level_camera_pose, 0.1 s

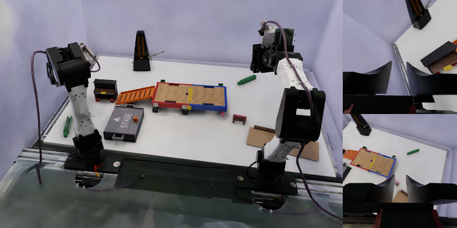R 325 603 1024, -20 42 89, 98 0 22, 33. L -390 695 1188, 37 17 91, 68 62 -39, 44. Camera 863, 0 63 77, 100 0 0
R581651506480542589598500522033 L403674547537517591568562461044

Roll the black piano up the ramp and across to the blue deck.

R581651506480542589598500522034 L401682547535521591568561459044
